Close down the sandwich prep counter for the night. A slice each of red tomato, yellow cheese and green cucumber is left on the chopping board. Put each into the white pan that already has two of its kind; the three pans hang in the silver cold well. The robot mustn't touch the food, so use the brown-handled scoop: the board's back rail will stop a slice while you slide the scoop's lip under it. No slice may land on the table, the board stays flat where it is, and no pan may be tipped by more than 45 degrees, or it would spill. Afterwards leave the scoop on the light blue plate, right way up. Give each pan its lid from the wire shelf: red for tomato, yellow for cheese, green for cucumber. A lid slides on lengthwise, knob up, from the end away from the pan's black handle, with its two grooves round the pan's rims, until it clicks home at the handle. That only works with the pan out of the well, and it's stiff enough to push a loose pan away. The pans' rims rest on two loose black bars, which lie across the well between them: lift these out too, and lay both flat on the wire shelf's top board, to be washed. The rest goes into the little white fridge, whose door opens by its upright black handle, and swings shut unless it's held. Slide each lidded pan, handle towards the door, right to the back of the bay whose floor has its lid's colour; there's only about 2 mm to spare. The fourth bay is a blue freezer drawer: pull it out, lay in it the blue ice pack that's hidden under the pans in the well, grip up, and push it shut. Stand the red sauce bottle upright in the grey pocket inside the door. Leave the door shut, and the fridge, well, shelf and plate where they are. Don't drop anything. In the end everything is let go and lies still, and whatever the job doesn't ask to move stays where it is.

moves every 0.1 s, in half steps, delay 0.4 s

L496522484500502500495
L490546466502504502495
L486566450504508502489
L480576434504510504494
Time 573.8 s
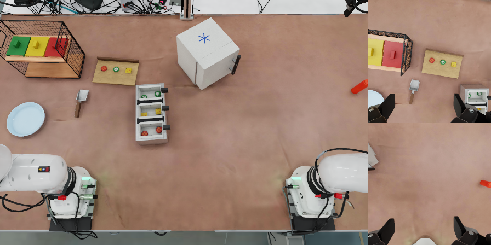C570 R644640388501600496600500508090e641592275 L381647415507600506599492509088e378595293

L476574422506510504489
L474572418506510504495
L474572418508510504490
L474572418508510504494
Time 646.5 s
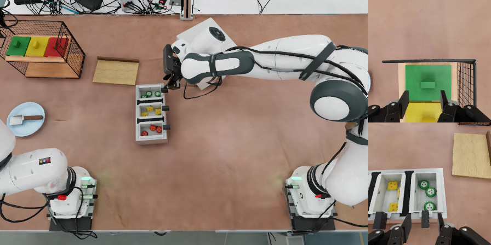C570 R481725377443582496493500600045e601620317 L301699428488599500505501600052e359613321

R500508508e560534574
R496512508e560546578
R490510504e558552576
R486504498e556556572
R488496496e556558566
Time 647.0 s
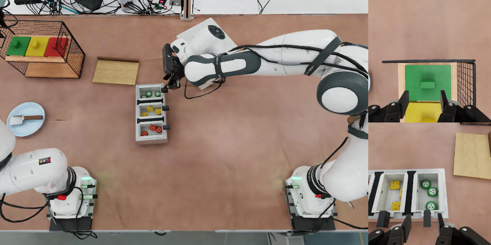C570 R481723377444583495491500600045e606621321 L301699428488599500505501600052e359613321

R492490500e556562562
R496488506e556566560
R502492508e556572556
R504498508e552578554
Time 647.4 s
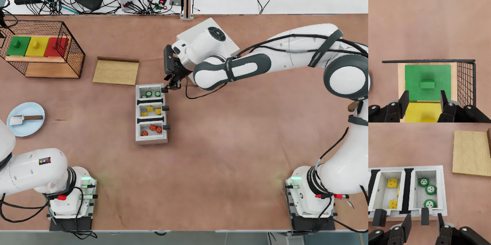C570 R481726377444583495493500600045e614628332 L301699428488599500505501600052e359613321

R504500506e548584550
Re544588546
Re540592540
R498502496e532582532
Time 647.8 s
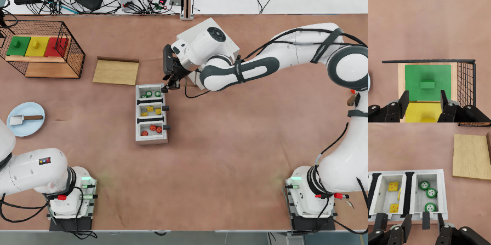C570 R480725377443582496493500600045e622637340 L301699428488599500505501600052e359613321

R498500496
hold
R504498498
R506496498506500496500
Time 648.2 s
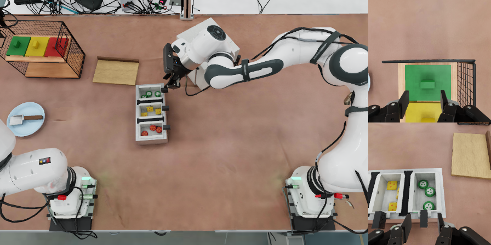C570 R481725378443582495493500600045e628648346 L301699428488599500505501600052e359613321

R508496500504500496500
R508498500
R510502500
R508502500
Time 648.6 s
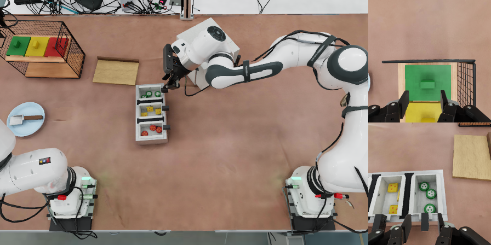C570 R480725378442581494493502600045e630655349 L301699428488599500505501600052e359613321

R506502500
R506502498
R504502496
R504500496
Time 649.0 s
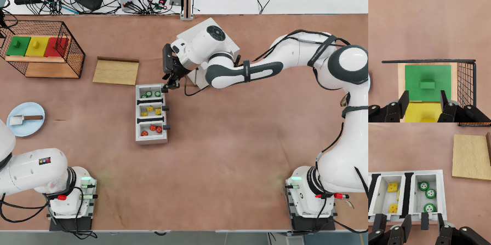C570 R480725378442582495493501600045e630655349 L301699428488599500505501600052e359613321

hold
hold
hold
hold
hold
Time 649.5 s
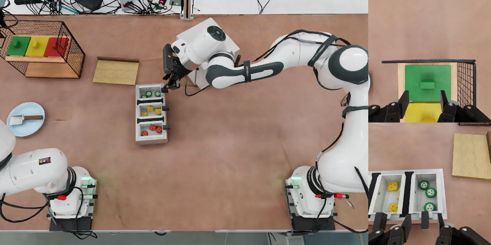C570 R480725377443582495493501600045e630655349 L301699428488599500505501600052e359613321

hold
hold
hold
hold
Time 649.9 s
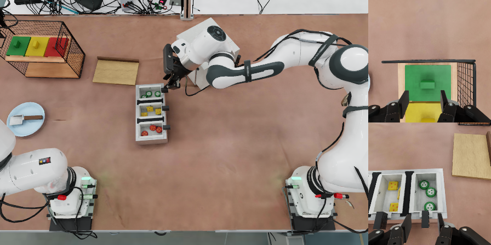C570 R481725377443582496493500600045e630654349 L301699428488599500505501600052e359613321

hold
L498526500
L498550500
L498550498
L500560494
L502556492
L504550490
L504536490
L506530490
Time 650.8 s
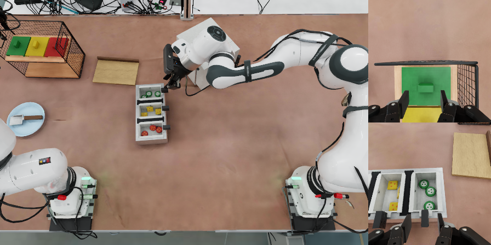C570 R481725378443582496493500600045e630654349 L300704429488599500505501600052e359614322

L506526490
L506524490
L506520490
L506520490
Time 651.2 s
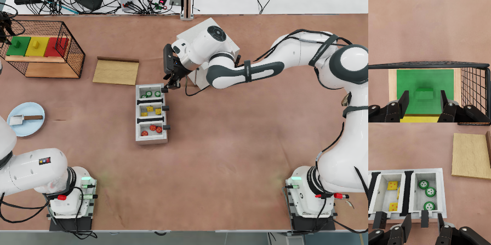C570 R481725378443582496493500600045e630654349 L300712429487599500505501600052e358616324

L506520492
L506522492
L506522492
L506518492
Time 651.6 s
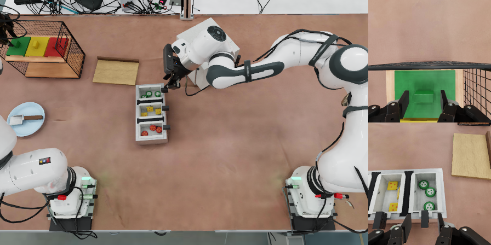C570 R481725378443582496493500600045e630654349 L299715428487599500505501600052e358616325

L508512490
L508506490
L508504490
L508502492
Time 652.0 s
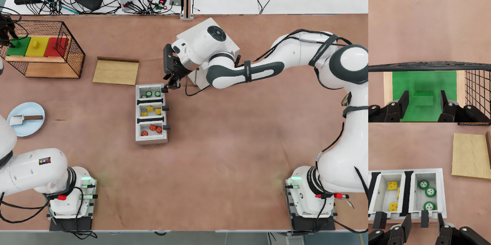C570 R481725378443582496493500600045e630654349 L299717429487599500505501600052e358617325

L508502490
L508502492
L506500492
L506496494
L504494494
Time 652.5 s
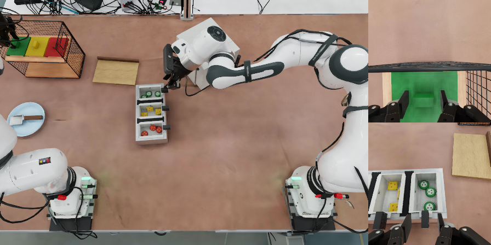C570 R481725377443582496493500600045e630654349 L299718428487599500506501600052e358617325

L504494496
L502496498
hold
hold
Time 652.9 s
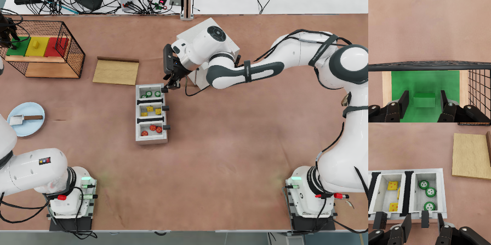C570 R481725377443582496493500600045e630654349 L300719428488599500505501600052e358617325

hold
hold
hold
hold
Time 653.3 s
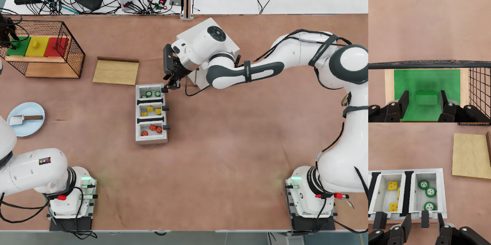C570 R481725377443582496493500600045e630654349 L300718427488599500505501600052e358616324

R498524500500500500494 L500502502500500500460
R496546498500502500494 L500502502500500500460
R494562496500502500492 L500502502500500500460
R490568494 L500502502500500500467
R488558494 L500502502500500500468
R486546498 L500502502500500500468
R484538502 L500490502
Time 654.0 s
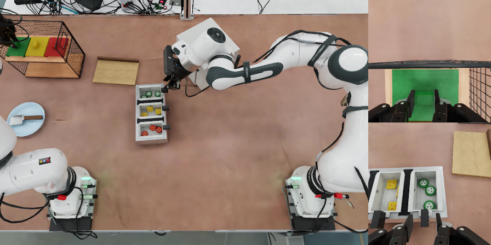C570 R481728377443582496493500600039e630655349 L300718427488599500505501600032e358616324

R484534506 L500482502
R486526508 L500480502
R488520508 L500472502
R490512506 L500468502
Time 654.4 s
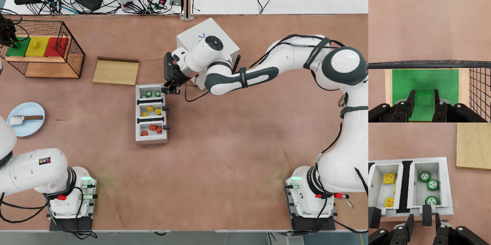C570 R481736376444583495494502600036e628657349 L300718427488599500505501600032e358616324

R490508506 L500464500
R490508506506498504500 L502464498
R490506504 L502464496
R492504502 L502464494
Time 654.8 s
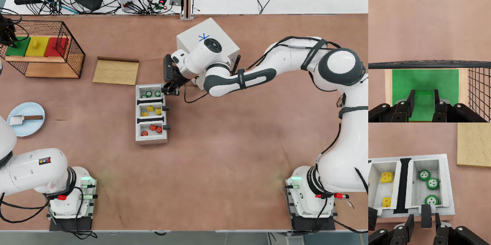C570 R480739376444583495494502600036e627658349 L300717428488599500505500600032e358616324

R496500500 L502470494
R498498500 L502476494
L502482494
R502496500 L502486496
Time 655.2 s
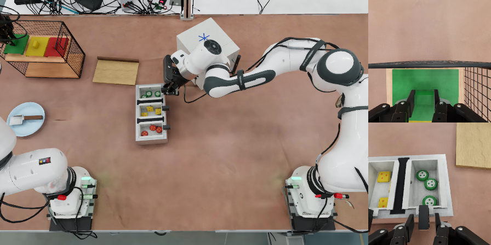C570 R479740377443582497493500600036e626660349 L300714428488599501505499600032e359615323

R504498500 L500488496
R504500500 L500490498
R506500500 L500496500
R506500500 L498498500
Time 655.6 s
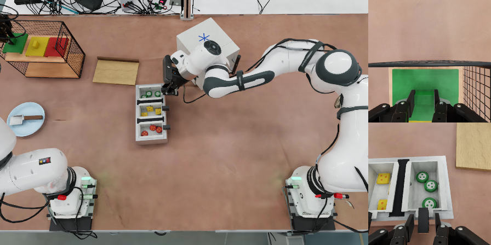C570 R478741377442581496493500600036e626662349 L300712428488599501504500600032e359614323

R506500500
R506500500
R506500500
R506500500
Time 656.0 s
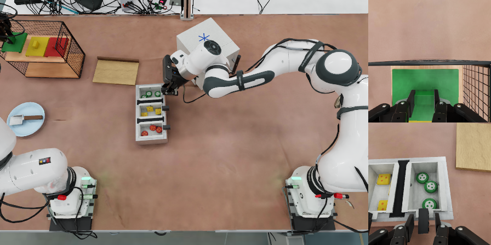C570 R478740377442581496493500600036e626662349 L300710428488599500504500600032e359614323

R506500500
R506500500
R506500498500500498464 L502502470
R504500498500500498464 L506502442
R504500498500500498465 L510500414
R502500498500500498482 L514496396
R502500498500500498483 L520494388
R502500498500500498483 L526494386502504504490
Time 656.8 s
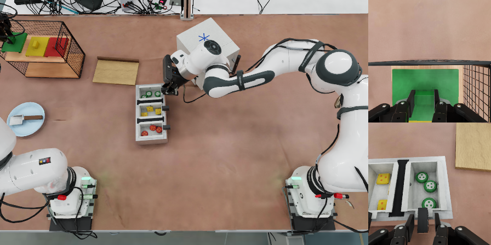C570 R478740377442581496494500600027e626662350 L300711427488599500504501600032e359614322

R502480498500500498483 L542494392502508504490
R502460498 L554496400504512504490
R502432498 L570498416504514504490
R502410498 L580498428504516506490
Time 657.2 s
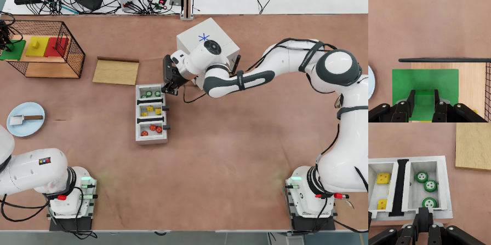C570 R479740377442582497493500600017e626661349 L302711415490599499503502600032e361607315

R502398498 L588496438504518506490
R502396496 L592496448504518506490
R500400488 L592496452504518504490
R498404480494502502490 L592496454504518506490
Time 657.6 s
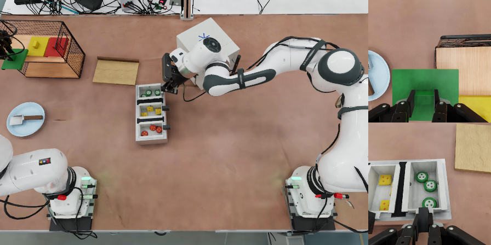C570 R479736377443582497493498600017e627659349 L309710402491600499506502600032e365600303

R488430452494502502490 L590494454506518506490
R480454430494500502490 L588494454506516506490
R482476440492500502490 L588494454506516506490
R486488462492500504490 L588492454506514506490
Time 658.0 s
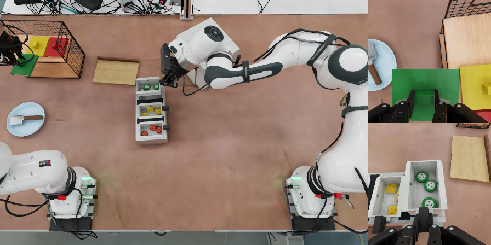C570 R479721377444583498493497600017e629653348 L322710395491600499515502599032e369596294

R488488486494502506490 L588492454506514506490
R488488500494502506490 L588492456506516506490
R488486502494504506490 L586494456508518506490
R488486502494502506490 L586494456508518506490
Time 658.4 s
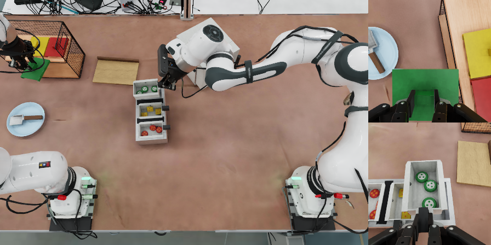C570 R478715369445583498492497600017e629648347 L336710390491600500524502597032e372594286

R488486504496502506490 L584494456508520506490
R490488506498502506490 L586494456508522506490
R494494506 L586494458508524506490
R496498504 L586494458508526506490
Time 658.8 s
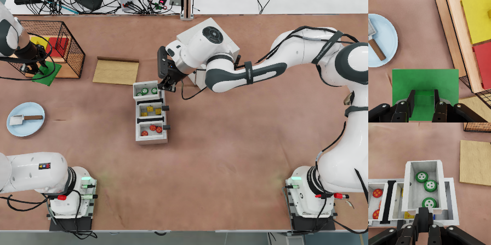C570 R478715368445583497492498600017e629647346 L350710384492600501532502595032e375592278

L586494458508530504490
L584494458508534502490
L584494458508538502490
L586494458510540500490
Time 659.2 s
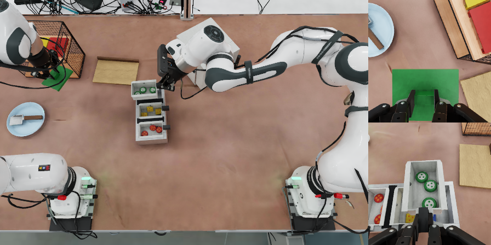C570 R476714368442582496494500600017e629647346 L363710378492600502543502590032e377592270

L590496458510542498490
L592496458508542498490
L592496458508542498490
L592496460508542498490
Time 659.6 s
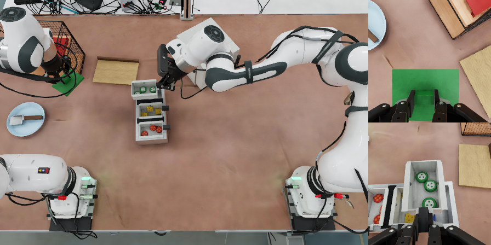C570 R476714368442582497494500600017e629647346 L376710373491600503557503582032e378592263

L592496460508544496490
L592496460508544496490
L590498460508544496490
L590498460508544496490
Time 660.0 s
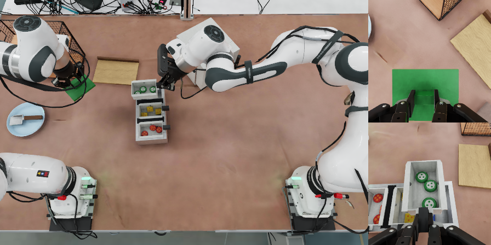C570 R476714368443582497494500600017e629647346 L389710367492600505573502568032e377593257

L592498462508540496490
L590496466508536496490
L566496478508524496490
L560496488508518496490
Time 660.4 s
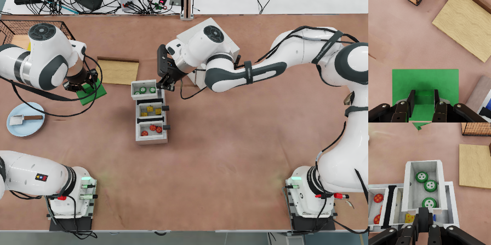C570 R476714368443582497494500600017e629647346 L403710361494600507586501551032e376594253

L554496494508512496490
L554498496506510496490
L544498498506506496490
L542500504504504498490
